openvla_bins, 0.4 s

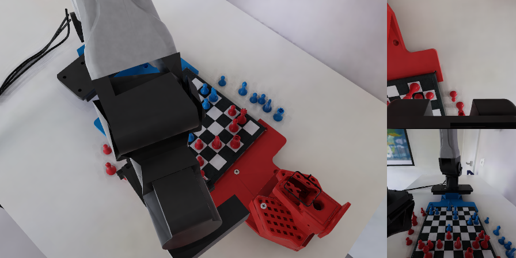R -59 70 517, 2 49 87, -81 52 -28, 13. Camera 560, 0 -45 -89

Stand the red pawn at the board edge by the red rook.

149 122 153 142 121 127 52
